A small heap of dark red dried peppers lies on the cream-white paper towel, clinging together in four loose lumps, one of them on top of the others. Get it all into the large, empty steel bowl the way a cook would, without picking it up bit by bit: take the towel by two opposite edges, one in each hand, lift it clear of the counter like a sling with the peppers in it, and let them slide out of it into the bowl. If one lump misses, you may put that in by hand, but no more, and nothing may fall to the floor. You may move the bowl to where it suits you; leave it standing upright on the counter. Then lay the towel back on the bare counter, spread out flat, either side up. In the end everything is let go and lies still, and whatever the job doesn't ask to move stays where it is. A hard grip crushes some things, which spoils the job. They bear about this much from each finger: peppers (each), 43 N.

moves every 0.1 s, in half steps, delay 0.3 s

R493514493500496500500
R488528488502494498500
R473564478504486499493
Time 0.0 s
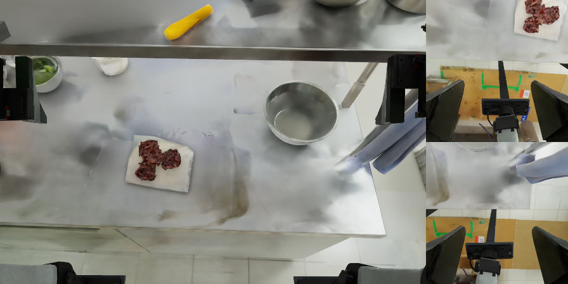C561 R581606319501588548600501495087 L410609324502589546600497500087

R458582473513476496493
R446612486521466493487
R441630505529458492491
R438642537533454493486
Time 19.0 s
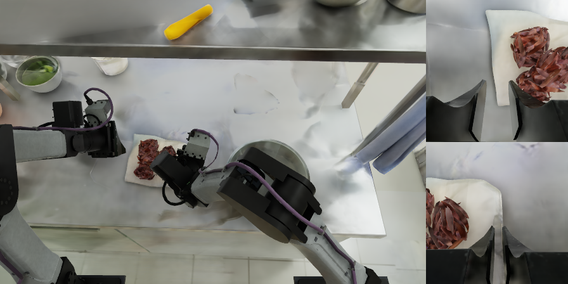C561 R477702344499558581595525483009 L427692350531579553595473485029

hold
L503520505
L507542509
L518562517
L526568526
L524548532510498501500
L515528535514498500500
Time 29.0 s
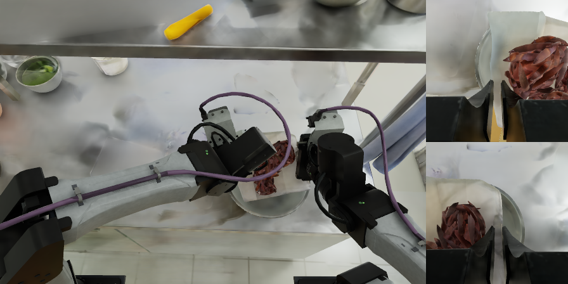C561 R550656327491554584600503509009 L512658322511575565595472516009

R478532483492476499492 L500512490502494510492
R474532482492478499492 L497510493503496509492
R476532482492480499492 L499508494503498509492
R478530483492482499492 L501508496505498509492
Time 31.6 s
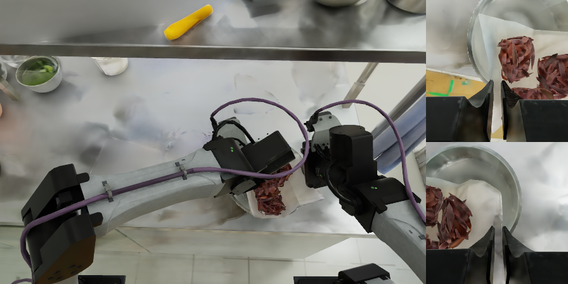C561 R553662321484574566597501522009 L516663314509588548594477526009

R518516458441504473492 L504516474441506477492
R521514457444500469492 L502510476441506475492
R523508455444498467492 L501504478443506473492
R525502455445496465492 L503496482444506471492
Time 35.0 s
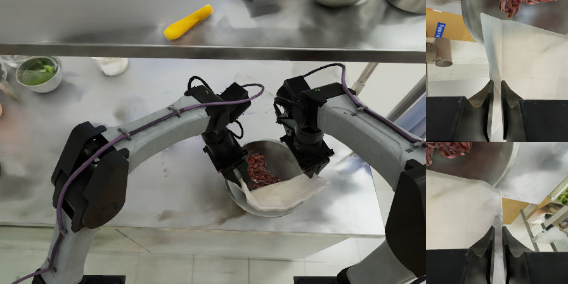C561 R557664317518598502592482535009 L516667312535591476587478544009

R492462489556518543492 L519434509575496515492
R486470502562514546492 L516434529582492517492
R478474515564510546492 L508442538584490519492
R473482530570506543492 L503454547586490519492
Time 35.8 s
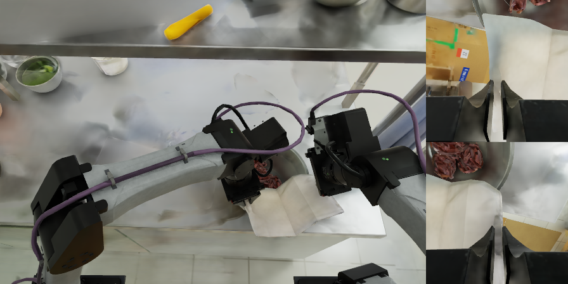C561 R558658308496590543597494522009 L517663301513598514595484526009

R422458612569506529492 L463436626577496498492
R376446613553510524492 L421430632556504492492
R350448609539522520492 L381428634542510490492
R338448597533532521492 L362432627532516489492
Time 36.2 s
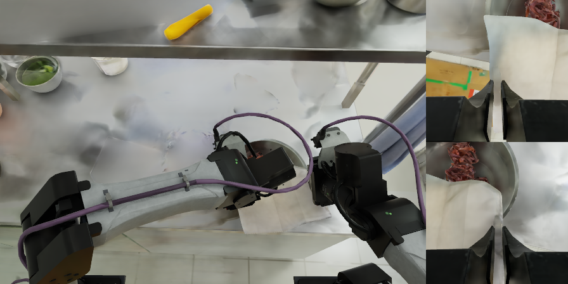C561 R554661312487572568598499520009 L511665306502589546598489519009

R343444592533538525492 L372434624532520487492
R357460579528542527492 L387454618530524486492
R360480572522542526492 L392472613528528488492
R360504570519540523492 L394490609528530490492
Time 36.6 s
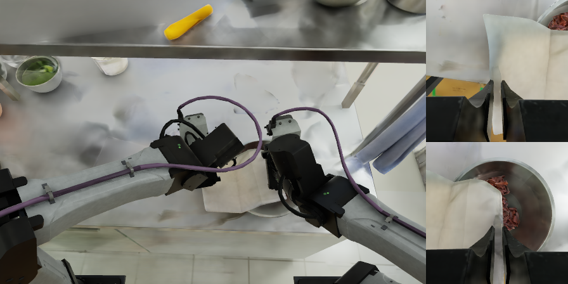C561 R530661323487566574598498519009 L488663319502585552599490514009

R361516566519538523492 L397500606528534492492
R369532563519536523492 L404512603529534492492
R375546562517536521492 L406522601529536494492
R392566557515534519492 L417546595527534496492
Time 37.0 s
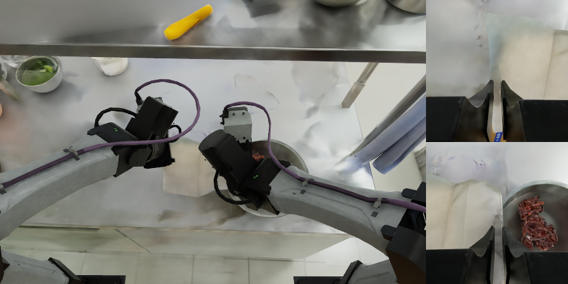C561 R505664332495562578600500506009 L464667332506585552599489507009

R405582552514530516492 L424570590525532498492
R431592542510526514492 L442584576522528499492
R448592539510522514492 L453580570524524500492
R473578532510520512492 L467564568526518500492
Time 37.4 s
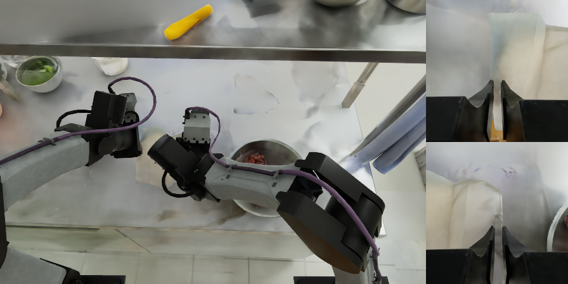C561 R483676339501559581600505495009 L445677342513584552599487497009

R487564530510516514492 L470552562526514500492
R496544530512514516492 L475536557526508500492
R496532528514512516492 L478526551524504502492
R496518526512510516492 L483508546520502501492
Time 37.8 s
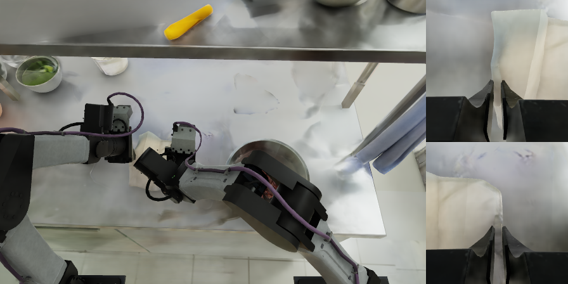C561 R476694340507561579599504488009 L437695346519585549598486488009

R500514524508508513492 L487498543518502503492
R503508523508508511492 L490488541516500502492
R503508521506508511492 L490484539516500502492
R503508521506508511492 L492482539516500502492
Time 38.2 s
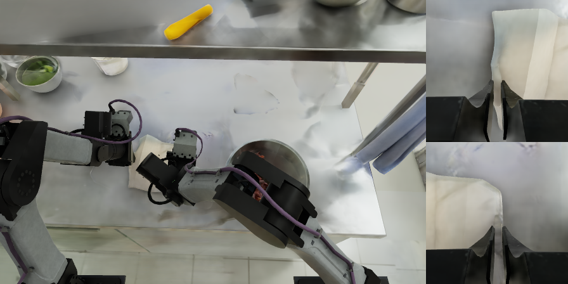C561 R476700341507561579599506487009 L434703347521584550598485485009

R505508521506508511492 L492482541516498500492
R505508521506508511492 L490482541516498500492
R505508521506508511492 L490480541516498502492
R506508517507508509492 L492480537516498502492
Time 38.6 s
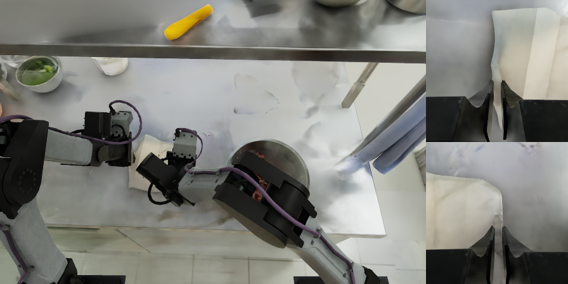C561 R476700341506560579599507487009 L434703347521584550598485484009

R508506513505506505492 L495482532514498502492
R507502507 L497488522510498501492
R504498503 L496492514506498501492
L497494510
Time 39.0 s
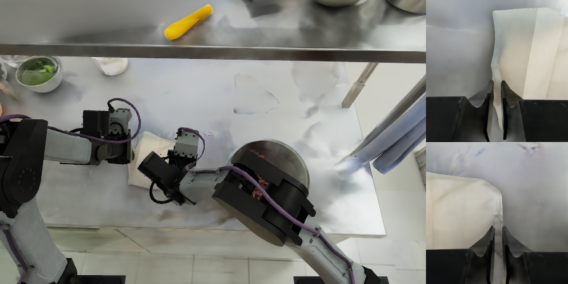C561 R475701343506559580598511485009 L434702350521582553598486483009

L497496506
L497498504
L496498501
hold
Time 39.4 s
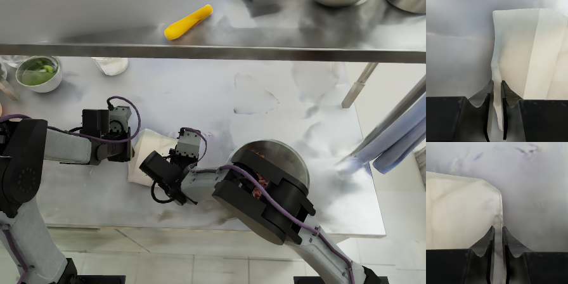C561 R476701344506558581598513483009 L434702352521581555598486483009

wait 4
R503504496 L498502500
R503506496 L498504500
R507510497 L494510501
R507512497 L490514500
R506512499 L490516500
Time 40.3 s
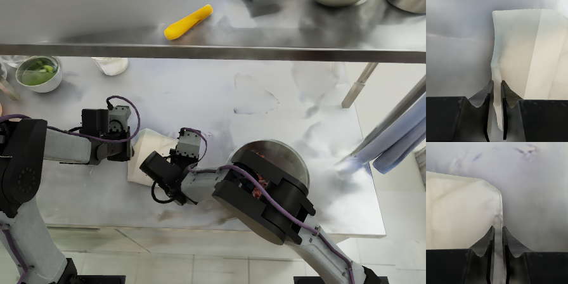C561 R476701344507558581598512483009 L433701352521580556598487483009

R504510501 L492518499
R501506504 L496514497
R502506502 L497514495
R502506502 L499512494
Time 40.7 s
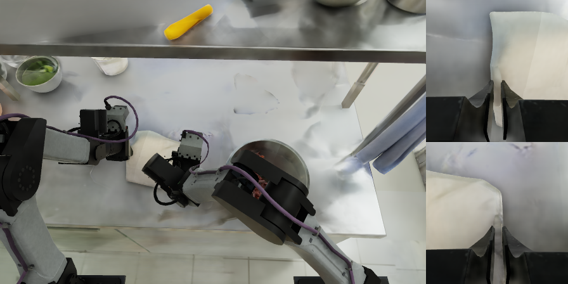C561 R478702343507558581598511483009 L432702353520580557598487485009

R502506502 L499512494
R502506502 L499510494
R502506502 L499510494
R502506500 L499510494
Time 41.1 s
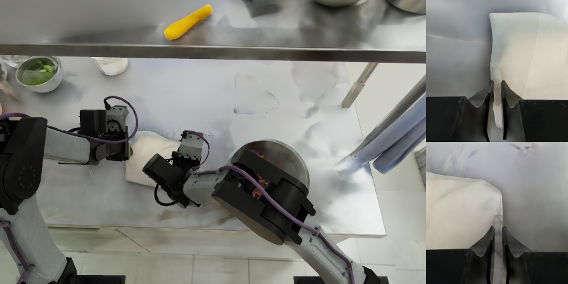C561 R477702343507558581598512483009 L431702353520580557598487485009

R504504501 L499508494
R504504501 L501506494
R504502501 L501504494
R504502501 L501502494
R504502501 L501502494
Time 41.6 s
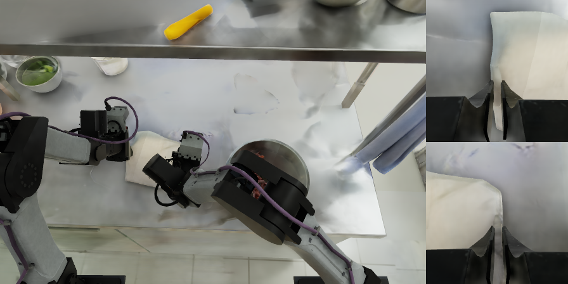C561 R477703343506558581598513483009 L431703353520580557598487484009

R504502501 L501504494
R504502501 L501502494
R504502501 L501502496
R504502501 L501502496
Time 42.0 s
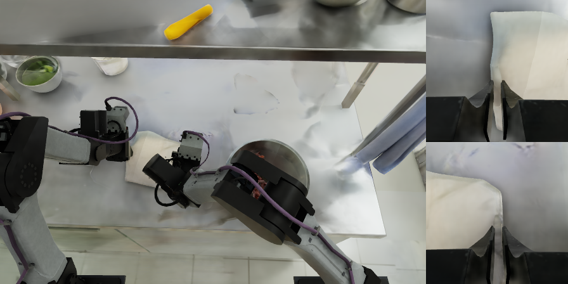C561 R477703343506558581598513484009 L431703353520580557598487483009

L499502496
L499502496
L499502496
R506500499 L497502495
R508500499 L492502497
R508500499 L492502497
R506496501 L492502499
R506494503500500500524 L492502499500500502524
R506494503500500498524 L492502499499498504524
R502492502500500500519 L492502499500498502519
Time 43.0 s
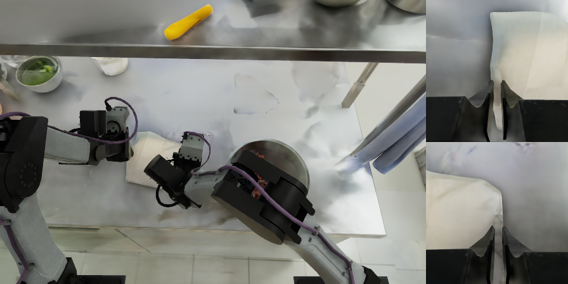C561 R478704343506558581598513484009 L432703353522580556597485483009

R488488498
R483488493
R483488495
R486488496
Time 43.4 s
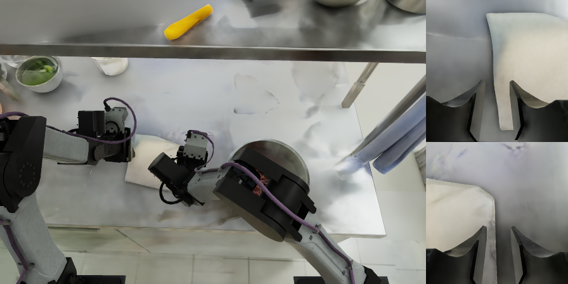C561 R481705344508559581598511482031 L431704353521580556598487483031

R486480496502498502505 L502492502500500500505
R488474496502498502505 L502484502500500500505
R492448497502500502509 L498458502500500500508
R496422497501500504507 L493430503502500500506
R500386486 L486392498
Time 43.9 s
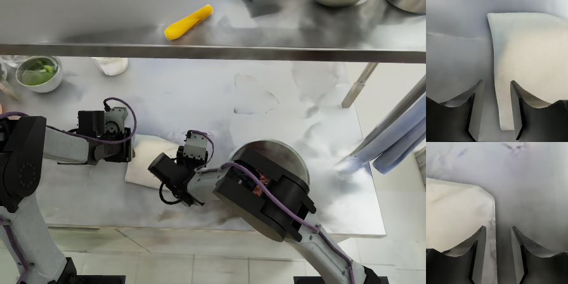C561 R481705344508559581598510483034 L430704352520581556598487483035

R502364472503500507500 L479362495510500500500
R505384464 L477374490508500499500
R508418463 L483406481
R512464472 L495450481
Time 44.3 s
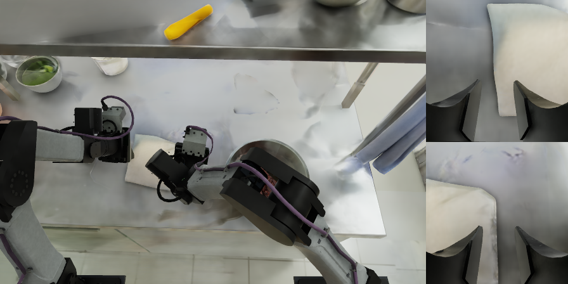C561 R481696343508559581598510483041 L429697350520582554598487484042

R517492480 L502470488
R512498490 L506472499
R507492493 L505468507507504497500
R503488496 L506466513509504497500
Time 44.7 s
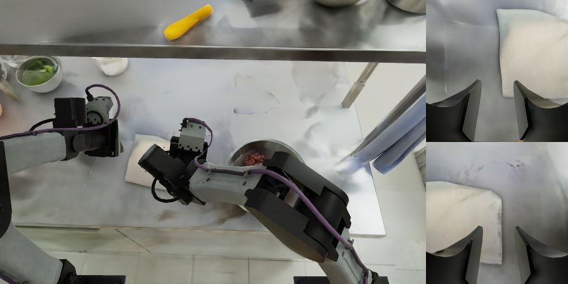C561 R480683339506558581598511485041 L426686348518582555598488486042

R498488498 L506466515511504496500
R496486501 L506468515511504496500
R494490501 L504474513509502497500
R496496501 L502486510
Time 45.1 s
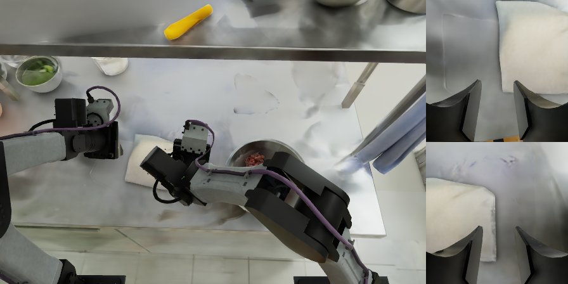C561 R482684338508559580598510483041 L426686346518583553598488485042

L503496505
hold
hold
hold
